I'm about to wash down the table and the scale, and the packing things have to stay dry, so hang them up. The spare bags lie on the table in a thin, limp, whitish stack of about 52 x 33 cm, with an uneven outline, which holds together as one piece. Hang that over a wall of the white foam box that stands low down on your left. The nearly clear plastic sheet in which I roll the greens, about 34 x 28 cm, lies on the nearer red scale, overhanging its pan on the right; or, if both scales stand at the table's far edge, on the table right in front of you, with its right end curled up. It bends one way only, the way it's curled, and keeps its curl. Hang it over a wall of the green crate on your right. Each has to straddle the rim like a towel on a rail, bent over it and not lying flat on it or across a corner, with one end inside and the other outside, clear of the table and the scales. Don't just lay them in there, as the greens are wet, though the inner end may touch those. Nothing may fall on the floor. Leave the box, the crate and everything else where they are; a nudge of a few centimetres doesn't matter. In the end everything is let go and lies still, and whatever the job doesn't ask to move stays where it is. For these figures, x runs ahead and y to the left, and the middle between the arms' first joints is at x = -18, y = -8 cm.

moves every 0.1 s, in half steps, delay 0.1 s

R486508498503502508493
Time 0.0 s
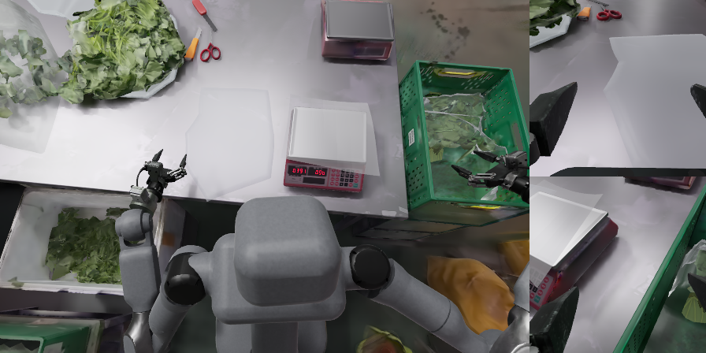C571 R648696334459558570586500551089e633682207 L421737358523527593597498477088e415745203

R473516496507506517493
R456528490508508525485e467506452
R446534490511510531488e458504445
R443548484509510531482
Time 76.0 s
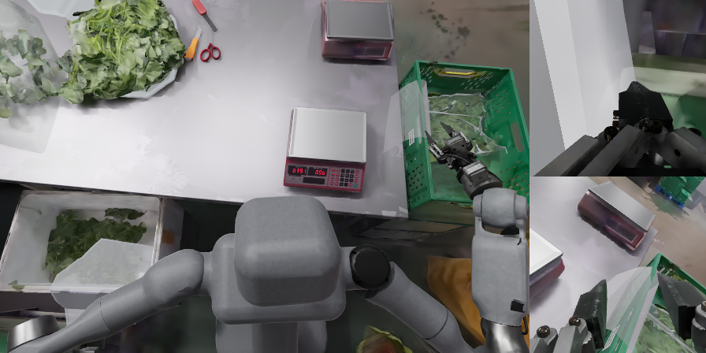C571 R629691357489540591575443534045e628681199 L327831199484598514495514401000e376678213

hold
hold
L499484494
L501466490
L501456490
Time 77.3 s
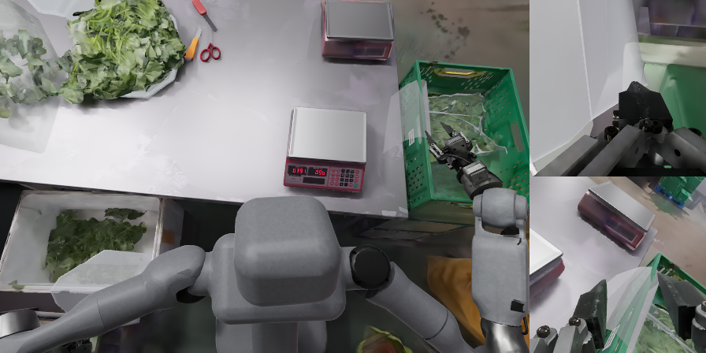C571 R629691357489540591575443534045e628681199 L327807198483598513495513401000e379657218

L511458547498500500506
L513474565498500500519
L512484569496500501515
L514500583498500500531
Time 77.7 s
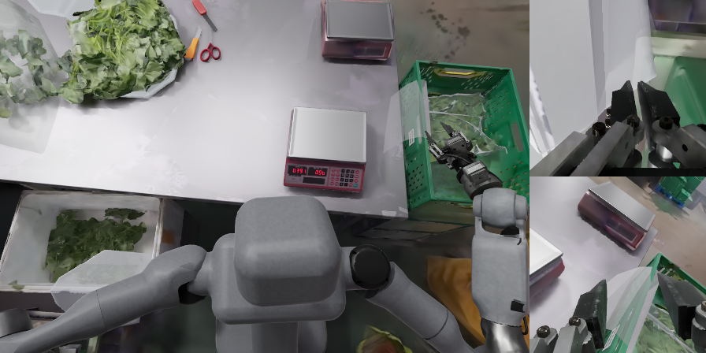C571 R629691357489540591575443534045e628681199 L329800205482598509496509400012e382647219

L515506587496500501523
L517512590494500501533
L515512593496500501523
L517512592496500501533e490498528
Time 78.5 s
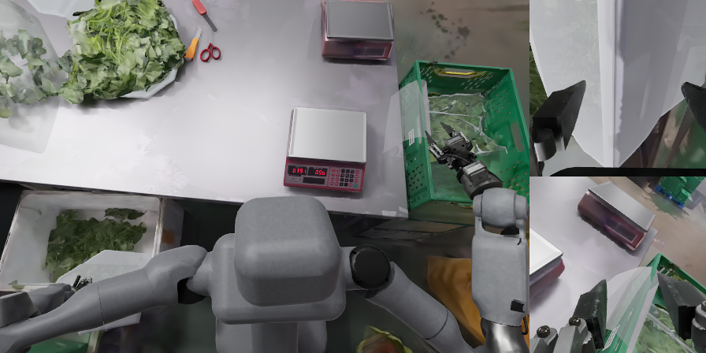C571 R629691357489540591575443534045e628681199 L333802235480598499498499400080e381644226

L507504521
L503502506
L503502504
L503502504
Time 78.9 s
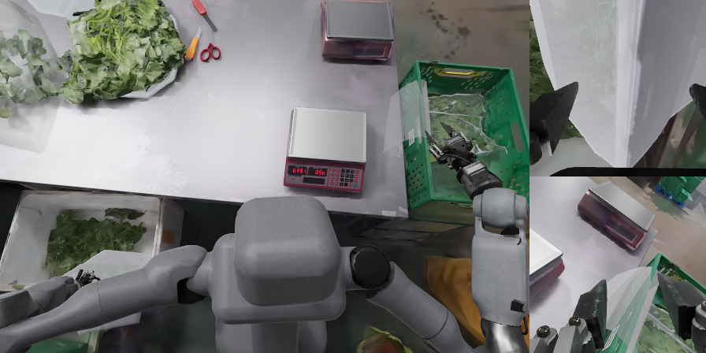C571 R629691357489540591575443534045e628681199 L333803238480598499498499400087e381645226

L503502504
L503502504
L501502504
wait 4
L501506510498500500481
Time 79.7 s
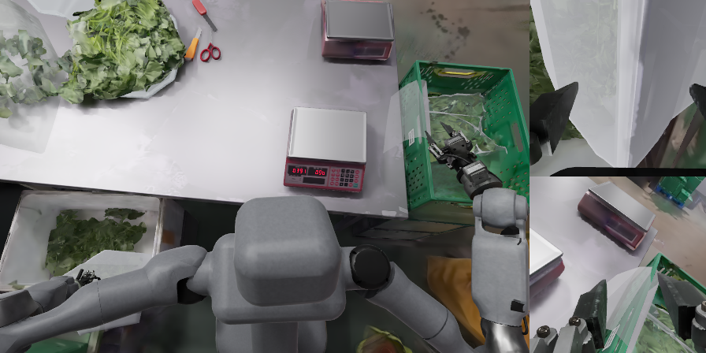C571 R629691357489540591575443534045e628681199 L333803239481598499498499400087e380645227

L501512518496500501481
L500518526496500501465
L499516524496500501475
L497516525496498501464
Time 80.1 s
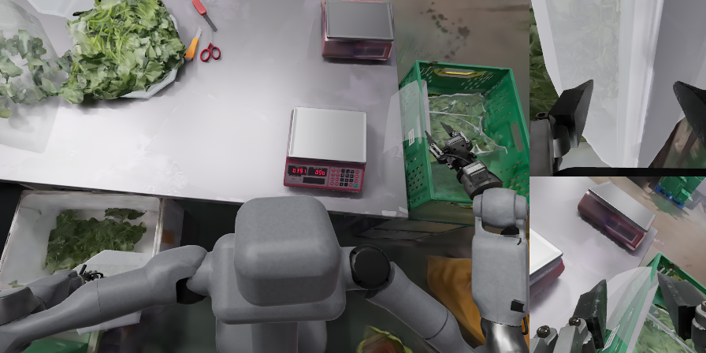C571 R629691357489540591575443534045e628681199 L334806242481598497498496400059e379647228

L497516525496498503475
L497516525496500503465
L499518524496500501476
L497520521498500500474
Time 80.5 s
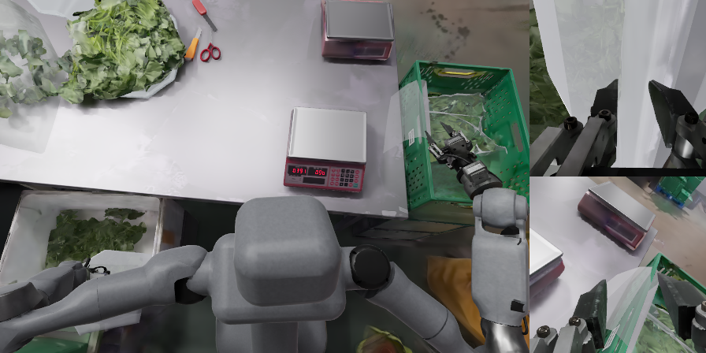C571 R629691357489540591575443534045e628681199 L334809246481598493499493400020e376651230

L496520517498500500485
L495522509498500502493
L495526509
L498528502
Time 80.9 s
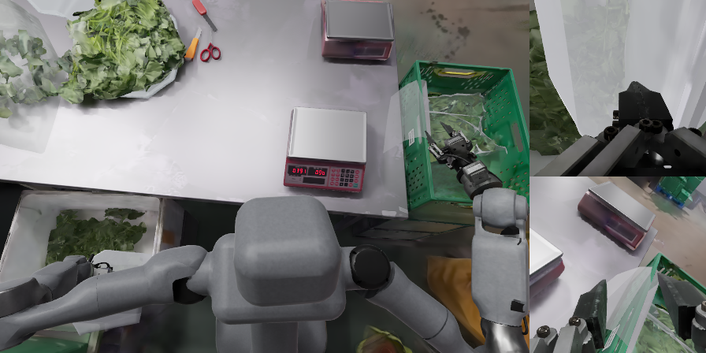C571 R629691357489540591575443534045e628681199 L334814249480598492499492400000e374656232

L498528500
L498528498
L498530498
L498518498
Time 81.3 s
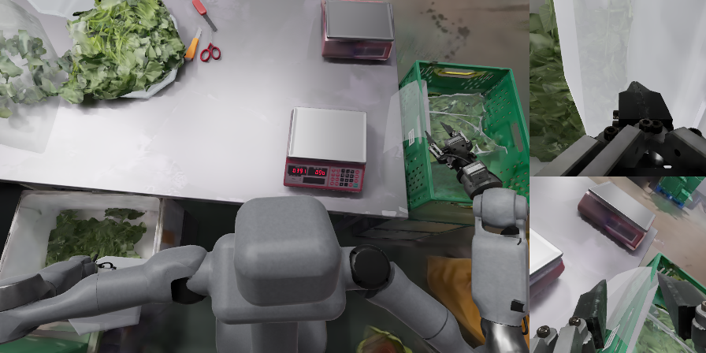C571 R629691357489540591575443534045e628681199 L334819249480598492498492400000e372660234

L496506499
L496498499
hold
hold
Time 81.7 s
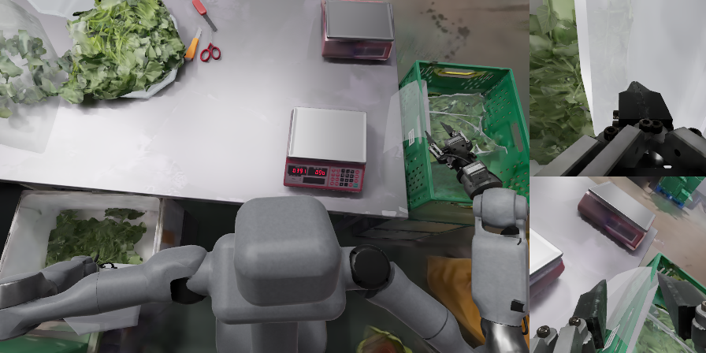C571 R629691357489540591575443534045e628681199 L334821249480598492499492400000e372662235

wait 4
L500506500
L500512502
L500510502
L500504502
L498502500
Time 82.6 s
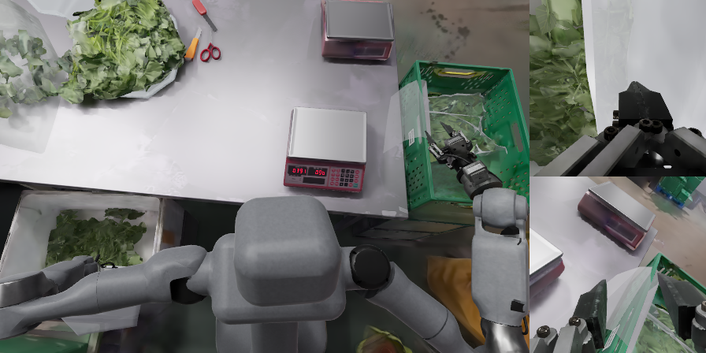C571 R629691357489540591575443534045e628681199 L334822249480598492499492400000e371663235

hold
hold
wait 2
L500508498
L501518496
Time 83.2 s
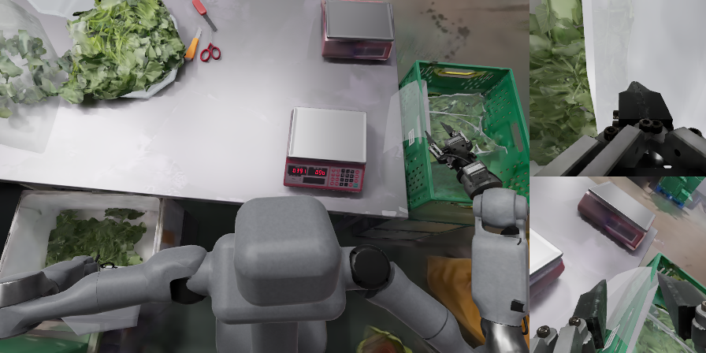C571 R629691357489540591575443534045e628681199 L334823249480598492499492400000e371663236

L501522492
L500522488
L500512486
L500504486
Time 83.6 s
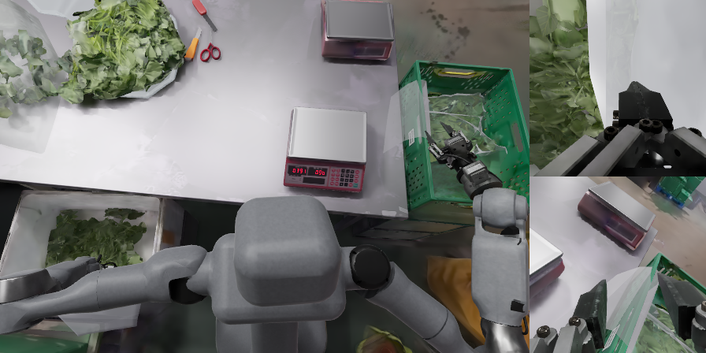C571 R629691357489540591575443534045e628681199 L334826250480598494499493400000e370666237

L500500488
L500500488
L500500488
L501500490
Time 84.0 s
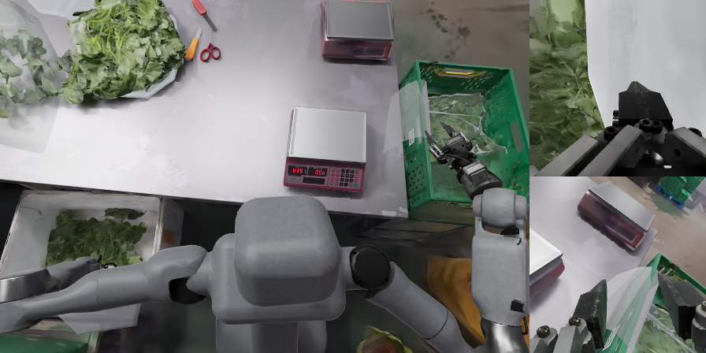C571 R629691357489540591575443534045e628681199 L334827249480598493499493400000e370666237

L499500494
hold
hold
hold
L501490508
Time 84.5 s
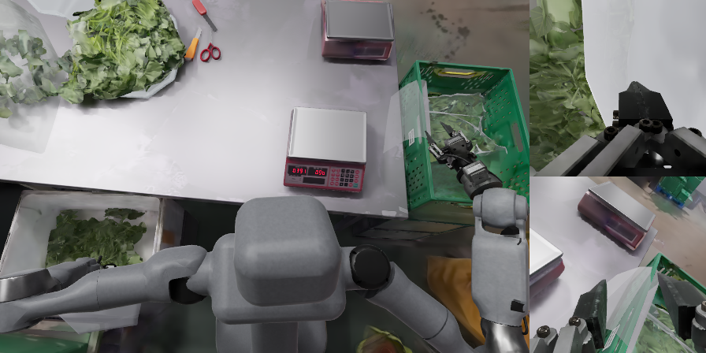C571 R629691357489540591575443534045e628681199 L334827248480598493499492400000e370666237

L501478520
L503472532
L506472542
L510464539
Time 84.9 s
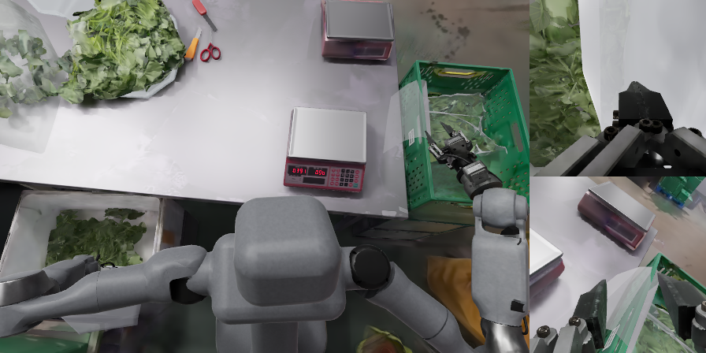C571 R629691357489540591575443534045e628681199 L333822249479597490499490401000e371663236

L507456533
L507440523
L509432519
L509430509
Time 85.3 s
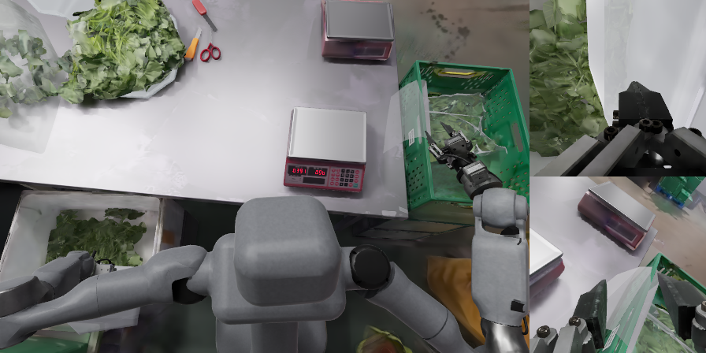C571 R629691357489540591575443534045e628681199 L334812251479597490499490401000e374656232

L513436504508502497500e528440486
L516442482510502497514e535436489
L516444457512502496511
L520452428514502496524
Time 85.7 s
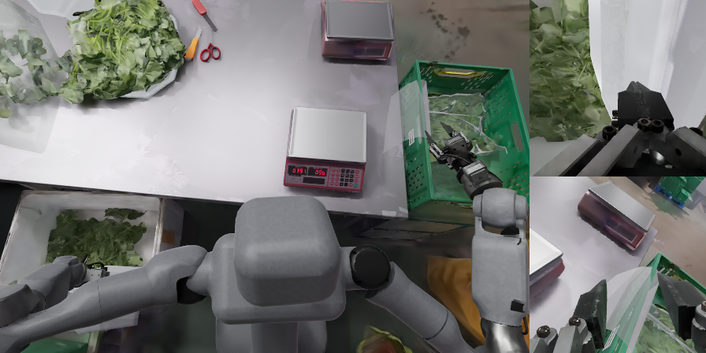C571 R629691357489540591575443534045e628681199 L335799247481598495499494400005e381643227

L522456412516502496517
L524458404518502495526
L523458408520502495518e534464485
L521460406518502495526e527474488
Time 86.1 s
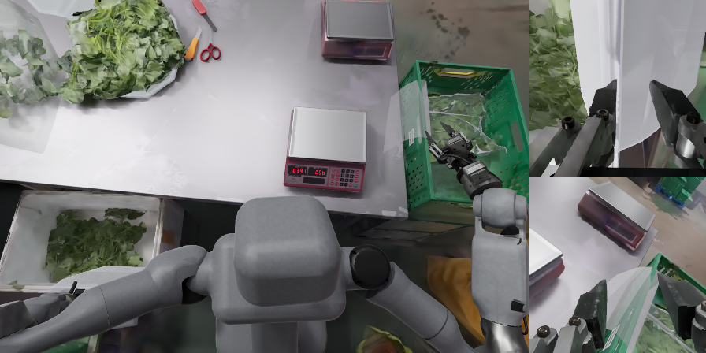C571 R629691357489540591575443534045e628681199 L339790229483598506496506400031e390633222

L518458398516502496518
L516458401516500496526
L513460405518500497518
L510468428516500498519
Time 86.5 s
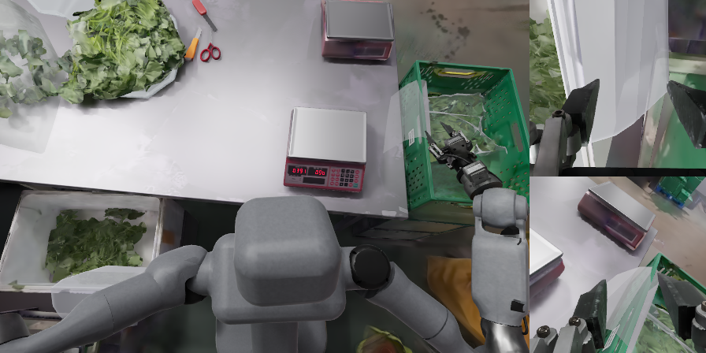C571 R629691357489540591575443534045e628681199 L344782209487598517495517402059e394630218

L506476443510500499511e507508479
L501488480508502499507e499506492
hold
L498504514
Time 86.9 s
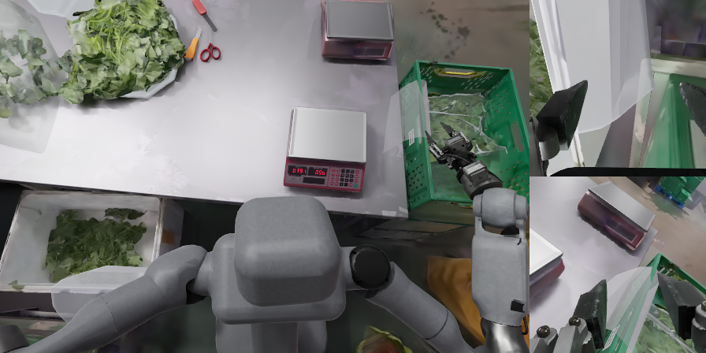C571 R629691357489540591575443534045e628681199 L345777198488597522495522403074e396630214

L500504516
L500504514
L500502512
L501502508
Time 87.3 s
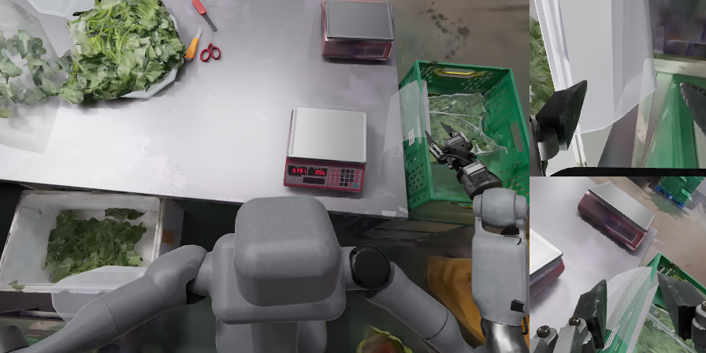C571 R629691357489540591575443534045e628681199 L345778199488596523495523403074e396631214

hold
hold
hold
hold
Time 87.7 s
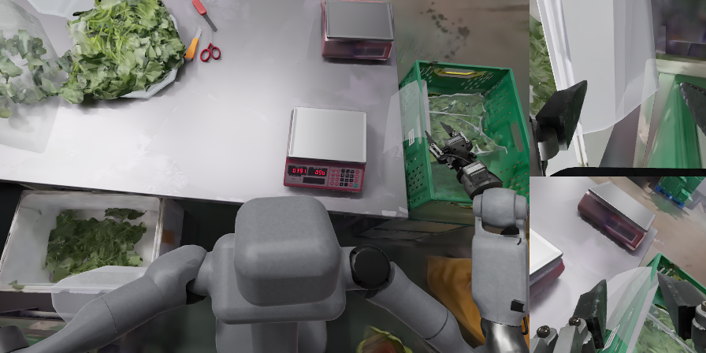C571 R629691357489540591575443534045e628681199 L345778200488596524494523403074e396631214

hold
hold
hold
hold
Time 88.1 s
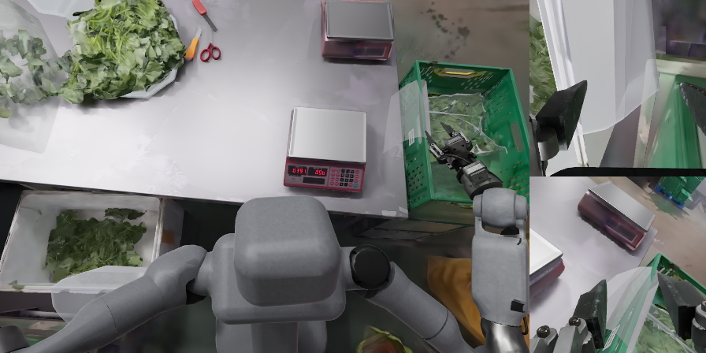C571 R629691357489540591575443534045e628681199 L345778200488596524494524403074e396631214

hold
hold
hold
hold
